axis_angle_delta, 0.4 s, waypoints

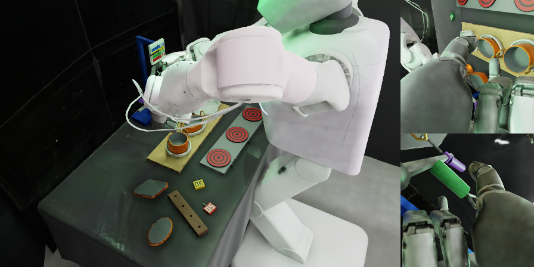R 560 33 205, -1 86 -51, -100 -1 1, 55, tips -51 -64 201, -48 -131 200, -24 -79 95, -4 -82 90, 15 -87 80. L 362 210 235, -42 -60 -67, 72 23 -66, 32, tips -47 76 196, -45 117 196, -25 78 98, -4 80 93, 15 85 83. Camera -16 879 870, 32 -66 -68, -90 -43 -2

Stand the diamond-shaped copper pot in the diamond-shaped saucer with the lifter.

right position: 0.0 0.2 -0.8; rotation: -0.89 0.01 0.45 3.9; gripper: 5.0; thumb: 0.0 0.0 0.0; index: 0.0 0.0 0.0
left position: 0.0 0.0 0.0; rotation: -0.45 -0.05 0.89 0.2; gripper: 3.4; thumb: 0.0 0.0 0.0; index: 0.0 -0.1 0.0; middle: 0.0 0.0 0.0; ring: 0.0 0.0 0.0
